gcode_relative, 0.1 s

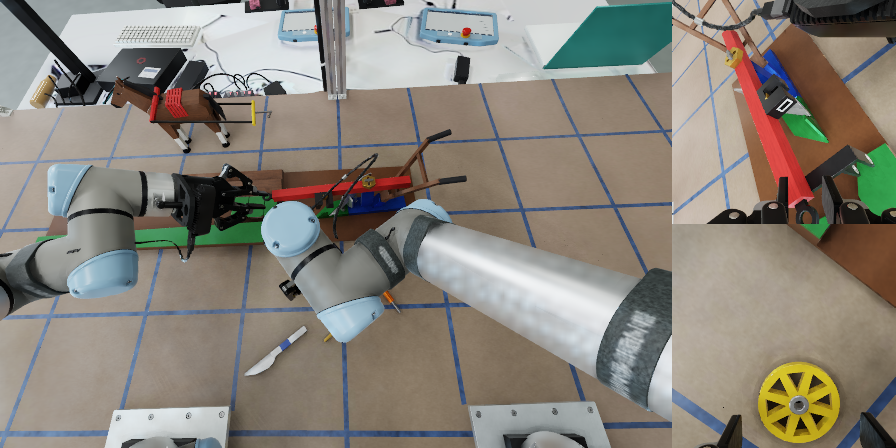R 371 59 46, 0 -1 -100, 61 -80 1, 80. L 525 172 160, 28 -69 -67, -72 31 -62, 27. Camera 219 -14 696, 41 3 -91, -2 -100 -5

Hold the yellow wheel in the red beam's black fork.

T1 G91 G1 X-0.1 Y-0.1 Z-3.1 A0.0 B0.0 C0.0 S80.0
T2 G91 G1 X0.0 Y0.0 Z0.0 A0.0 B0.0 C0.0 S26.9
